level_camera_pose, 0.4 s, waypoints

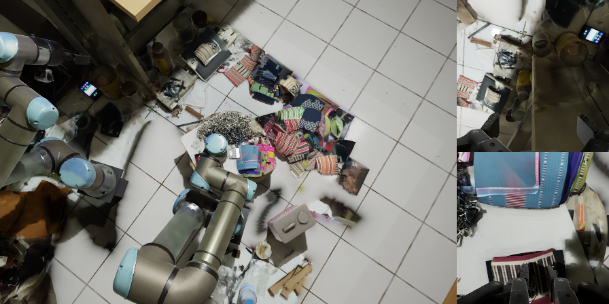R -46 1278 262, 0 100 0, 8 0 -100, 23. L -525 917 567, 17 87 46, -95 2 31, 88. Camera 1349, 0 97 24, 100 0 0
R489820315500600500508500400023 L369729392517587546405502531088

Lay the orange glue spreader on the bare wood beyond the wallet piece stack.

R507828301500600500509500400023
